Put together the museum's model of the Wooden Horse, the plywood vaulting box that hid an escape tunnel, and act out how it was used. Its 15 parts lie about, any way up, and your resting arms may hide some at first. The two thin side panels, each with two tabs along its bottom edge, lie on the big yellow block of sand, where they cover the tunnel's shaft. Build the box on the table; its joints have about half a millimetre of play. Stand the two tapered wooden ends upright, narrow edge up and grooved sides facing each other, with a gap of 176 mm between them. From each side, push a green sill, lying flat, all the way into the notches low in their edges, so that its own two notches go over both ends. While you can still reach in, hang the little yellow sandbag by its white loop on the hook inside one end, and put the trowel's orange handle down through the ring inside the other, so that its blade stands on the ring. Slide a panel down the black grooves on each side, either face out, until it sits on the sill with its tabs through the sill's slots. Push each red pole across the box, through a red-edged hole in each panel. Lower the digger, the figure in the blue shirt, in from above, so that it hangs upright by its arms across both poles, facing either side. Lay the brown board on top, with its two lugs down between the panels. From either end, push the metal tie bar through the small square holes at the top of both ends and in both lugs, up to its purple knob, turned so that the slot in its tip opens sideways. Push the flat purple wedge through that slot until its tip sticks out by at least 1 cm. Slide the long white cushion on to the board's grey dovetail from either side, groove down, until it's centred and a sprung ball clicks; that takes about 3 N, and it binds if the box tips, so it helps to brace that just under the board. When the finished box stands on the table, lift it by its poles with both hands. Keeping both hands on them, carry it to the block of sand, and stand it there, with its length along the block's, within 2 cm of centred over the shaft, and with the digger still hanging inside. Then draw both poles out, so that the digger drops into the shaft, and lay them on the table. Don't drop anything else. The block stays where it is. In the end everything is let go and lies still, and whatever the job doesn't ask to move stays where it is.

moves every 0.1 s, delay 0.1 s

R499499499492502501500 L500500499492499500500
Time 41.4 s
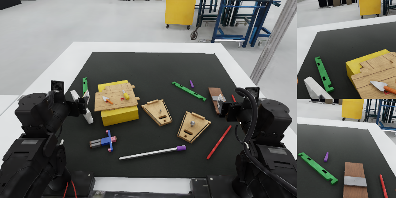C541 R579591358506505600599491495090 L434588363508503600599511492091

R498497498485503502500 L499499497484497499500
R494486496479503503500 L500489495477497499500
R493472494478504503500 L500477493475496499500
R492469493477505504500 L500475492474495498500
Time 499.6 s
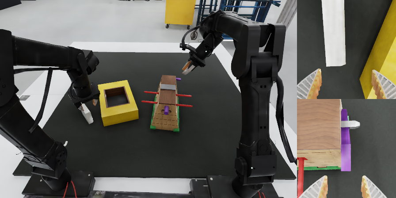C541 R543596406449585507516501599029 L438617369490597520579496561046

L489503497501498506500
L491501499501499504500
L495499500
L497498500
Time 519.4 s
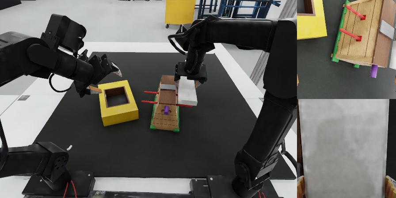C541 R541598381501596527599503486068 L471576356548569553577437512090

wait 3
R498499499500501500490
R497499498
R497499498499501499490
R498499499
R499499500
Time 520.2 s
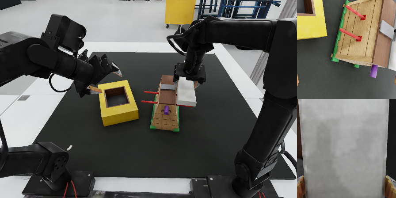C541 R540598380501597526599503486068 L471576356548569553577437512090

R500497502
R500495503
R500495503
R500495503
R500495503
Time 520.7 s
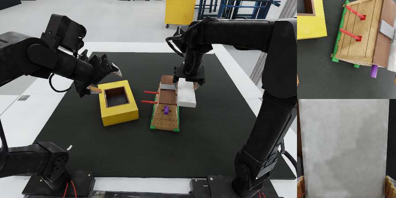C541 R540599379502597524599502486068 L471576356548569553577437512090

R499495504
R499495504
R499496503
R500498501
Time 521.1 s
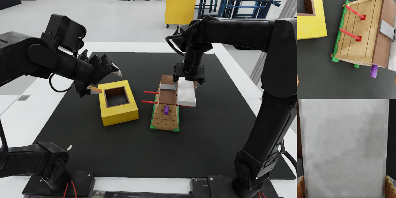C541 R540598380502597525599502485068 L471576356548569553577437512090

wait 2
R499499501
R498499501501500500490
R498499501
R498499501
hold
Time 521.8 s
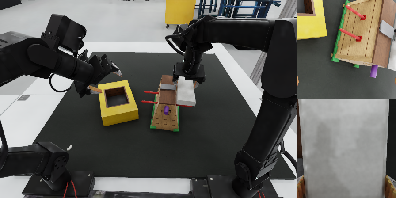C541 R540598380502597526599502485068 L471576356548569553577437512090

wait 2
R498500501
R497500501
R497500501
R497500501
hold
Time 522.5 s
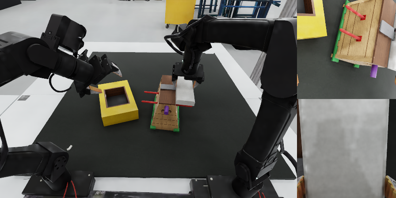C541 R539597380502597526599502485068 L471576356548569553577437512090

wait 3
R498500500
R496501500
R494501501
R492500501
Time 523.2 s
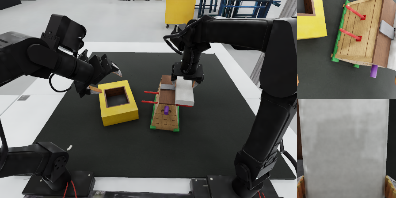C541 R538597380503596526599501485068 L471576356548569553577437512090

R492500501
R492499500
R494499500
R495500500
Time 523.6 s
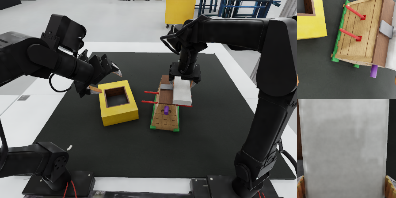C541 R536598381503596526599501485068 L471576356548569553577437512090

R496500500
R497500499
R497500499
R498500499
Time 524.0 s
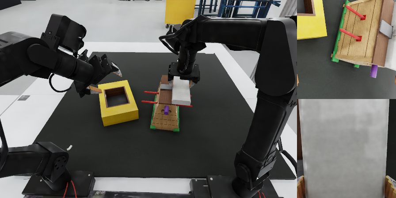C541 R536598381503596526599501485068 L471576356548569553577437512090

R498500499
R498500499
R498500499
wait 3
L506499505506505499460
L513498511513510497460
L518502515518516495460
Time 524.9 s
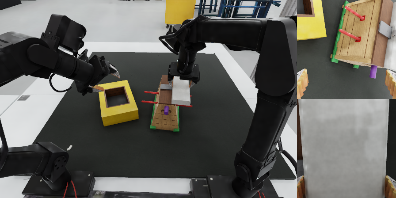C541 R535598381503596526599501485068 L471576356549568554577437510061

L522504515521520494460
L525500515524523493460
L529496514527525492478
L529493515529526492500
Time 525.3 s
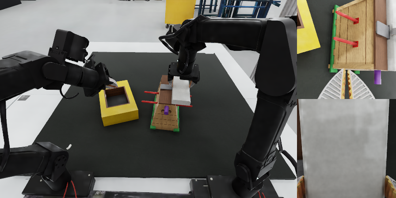C541 R535598381503596526599501485068 L475582361558559556575434492001

L529495515529526492500
L529496514529526493500
L529496513529526493500
L529496511530526493500
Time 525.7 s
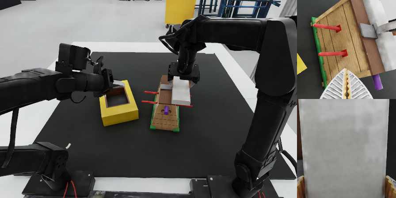C541 R535598381503596526599501485068 L481586367572545554567435465000

L527494510531526492500
L527494509532527492500
L526495509532527492500
L525496507531527492500
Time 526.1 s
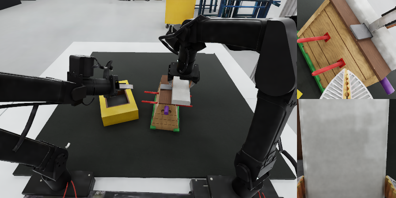C541 R535598381503596526599501485068 L487592372583532545555441440000

L524496505531526492500
L523497503530526492500
L522497503530526492500
L522494506531526492500
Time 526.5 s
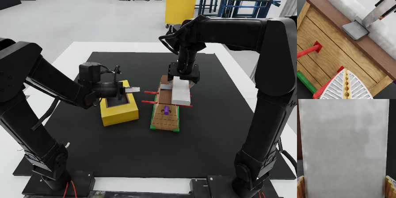C541 R535598381503596526599501485068 L494598376593520532537451421000

L522492508532525491500
L522494507530525492500
L521499504528524493500
L515497499521519495500
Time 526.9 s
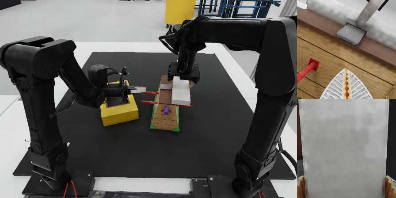C541 R535598381503596526599501485068 L500601381598509515517469407000

L513500498519517495500
L512503497516516496500
L511505498513514497500
L510506498511513498500
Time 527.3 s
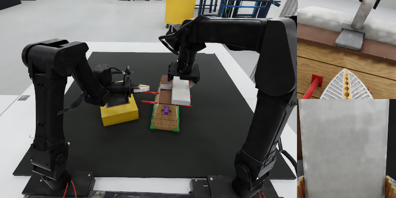C541 R535598381503596526599501485068 L503602384600503504504484401000

L509504497510512498500
L508506498509511498500
L508508497507510499500
L508508497506510499500
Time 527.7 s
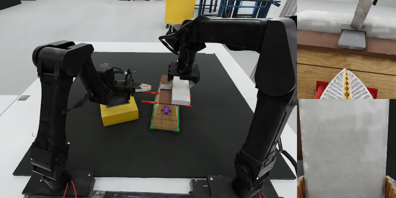C541 R535598381503596526599501485068 L505603385600501497497492400000

L508507497506510499500
L508508497505509499500
L508509496504508499500
L507507495502507500500
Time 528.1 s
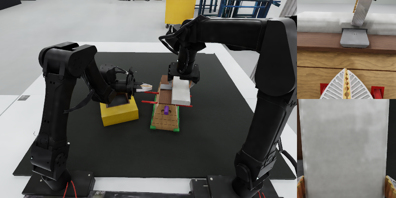C541 R535598381503596526599501485068 L506604387600500492492498400000

L506506494501506500500
L505505493501505500500
L505505494500504500500
L505505494500504501500
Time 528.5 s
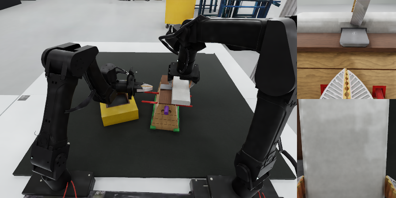C541 R535598381503596526599501485068 L506604387600499491491500400000

L505507494499504501500
L504506495499504501500
L502506497498503501500
L500504499
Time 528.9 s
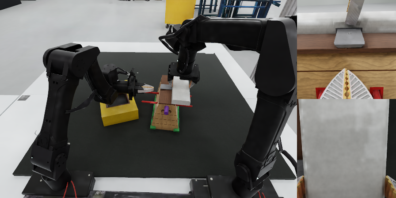C541 R535598381503596526599501485068 L507605386599499488488501401000

L500502500
hold
hold
hold
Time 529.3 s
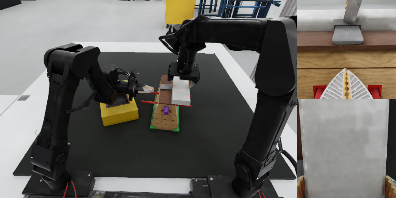C541 R535598381503596526599501485068 L507605385599500486486500401000

hold
R500500500500500500523 L503500501500499500500
R500500500500500500523 L507500501
R499500501500500501521 L511500501
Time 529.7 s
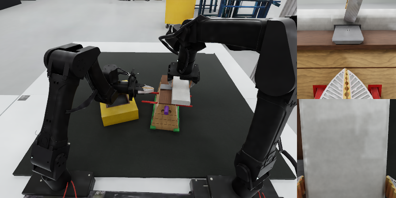C541 R535597380502597526599502485079 L508605385599500486486499401000

R503500502 L513500501
R506501503 L510501502500497500500
R507501506501502500500 L508501503499496500500
R509501508501503502500 L507501505499496500500
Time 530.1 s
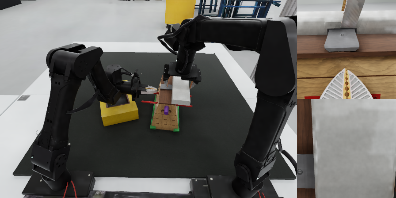C541 R533597380500597525599503487089 L511605384599500483483500401000

R510501511501504503500 L508501504499496500500
R511501511502504503500 L507501504499496500500
R512501512502504502500 L507500504500496500500
R512502512501504502500 L506500505500496500500
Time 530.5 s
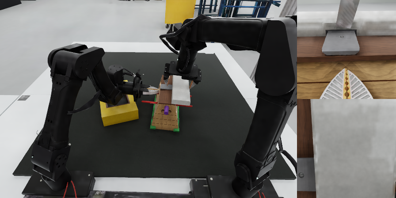C541 R533597381497597525599507485089 L513605383599500483483499401000

R512502509501503501500 L504500505500496500500
R511502508 L503499506500497500500
R509502507 L502499506500497500500
R508502506 L501499506500497500500
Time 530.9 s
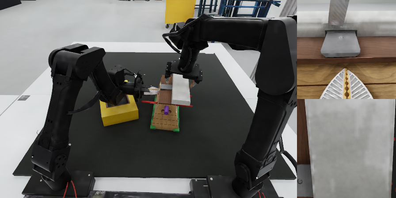C541 R534597382495597525598510483089 L514605383599500484484499401000

R508502506 L501500505500497500500
R509502506 L501500504500497500500
R508502505 L500500503
R506503503
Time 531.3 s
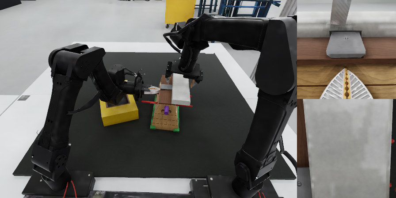C541 R535597383495596526598510483089 L514605384599500486486499401000

R503503501
R502503500
R502503499
R502503499
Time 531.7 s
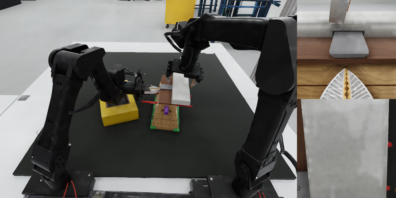C541 R536597384495596527598510483089 L514605385599500487487499401000

R502503499
R502503499
R502503499
R502503499
R502503499
R501503498
R501503498
R501503498
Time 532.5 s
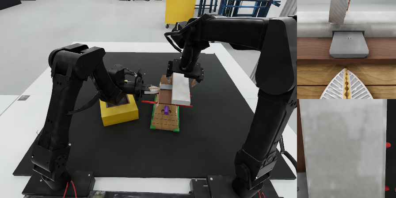C541 R536597384496596527598510482089 L514605385599500487487499401000

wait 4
R497500500
R495500500
R493500500
R492499501
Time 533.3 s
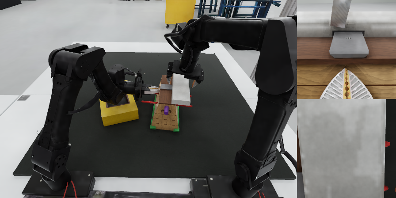C541 R536598384496596526598509482089 L514605385599500487487499401000

R491498501
R491496501
R491494501
R491493502
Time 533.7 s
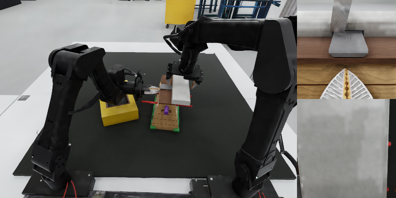C541 R536599384497597525598508482089 L514606384599500487487499401000

R492493502
R492493502
R492492502
R493492502
R495494502
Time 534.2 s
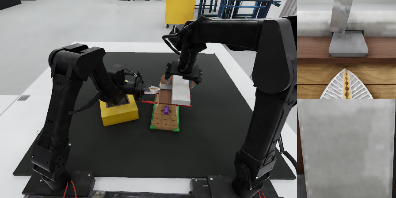C541 R535599384497597526598508482089 L514606384599500487487499401000

R498497501
hold
hold
hold
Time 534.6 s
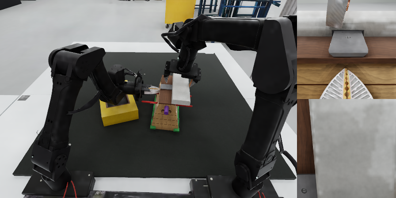C541 R534597385496596527598509482089 L514606384599500487487499401000

R497500499
R494500499
R491500500
R488500500
R488500500
R486500500
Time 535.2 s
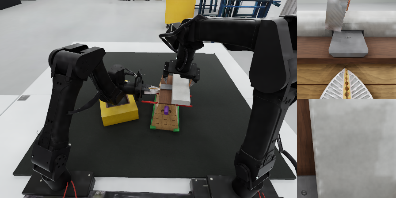C541 R533598385499596527598506481089 L514606384599500487487499401000

R483499500500499503500
R482499501500499504500
R482499501500499504500
R484499500500499504500
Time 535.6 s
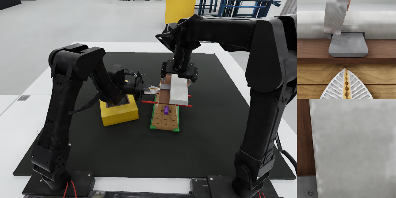C541 R531598385501596527598505481090 L514606384599500487487499401000

R487500500500499504500
R491500499499499504500
R493500499499499504500
R493500499499499504500
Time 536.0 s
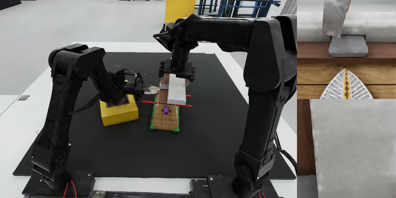C541 R529598385500596527598505481090 L514606384599500487487499401000

R493500499499499504500
R493500499499499504500
R493500499499499504500
R493500499499499503500
R494500500499499503500
R494501500499499503500
R494500500500499503500
R495500500500499503500
R494500500 L501499499
R492500501 L502499499
R490500501 L502499499
R488500502 L502499498
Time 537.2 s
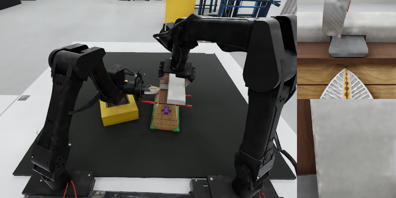C541 R529598385500596527598505481090 L514606384599500487487499401000

R485500502500499503500 L502499498
R483500503501499503500 L502499498
R483500502501499503500 L502499498
R486500502 L502499498
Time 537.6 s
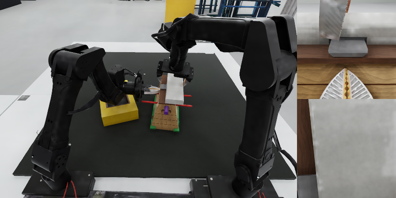C541 R527598385498597526598507481090 L514606384599500487487499401000

R488500503 L502499499
R489500503 L502499499
R493500503 L502499499
R498499503502500498500 L502499499
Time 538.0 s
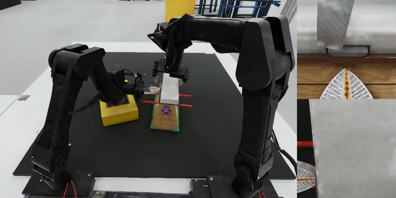C541 R522598385495597525598510482090 L514606384599500487487499401000

R501499503503500497500 L502499499
R503499503503500496500 L502499499
R506499504503501495500 L502499499
R507499504503501495500 L501499499
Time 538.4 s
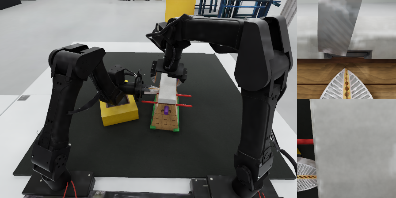C541 R520598385493597524598512483090 L514606384599500487487499401000

R507499504503501495500
R507499504503501495500
R507499504503501495500
R506499503503501496500
R506499503502501496500
R506499503502501497500
R506499503
